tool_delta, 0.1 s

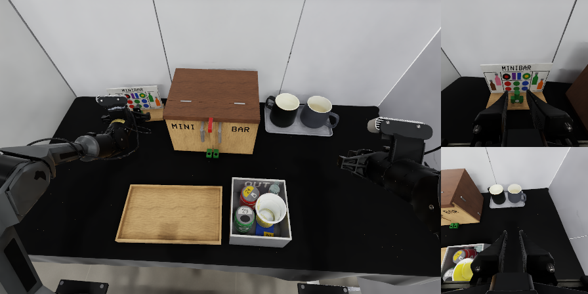R 297 403 255, 8 68 72, 99 2 -13, 24. L -300 548 542, -8 34 94, 100 0 8, 34. Camera 638, 0 82 57, 100 0 0

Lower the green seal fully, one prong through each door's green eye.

R500500500500500500501 L496500506500500500501
